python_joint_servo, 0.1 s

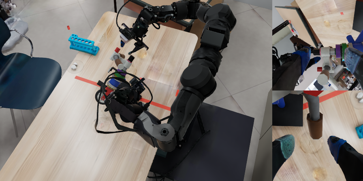R joints 52 43 -55 94 51 24 -62, 363 -76 236, 38 39 -84, 89 -40 22, 45. L joints -58 -79 66 102 54 21 -70, 224 143 294, -6 -77 -64, 49 53 -69, 46. Camera -20 739 1240, 21 -52 -83, -93 -38 0
right.servo_j([0.916, 0.749, -0.963, 1.642, 0.897, 0.427, -1.080])
right.gripper.move(0.045)
left.servo_j([-1.005, -1.376, 1.148, 1.779, 0.948, 0.364, -1.222])
left.gripper.move(0.046)

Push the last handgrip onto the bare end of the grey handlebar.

right.servo_j([0.918, 0.878, -0.919, 1.735, 0.969, 0.458, -1.091])
right.gripper.move(0.051)
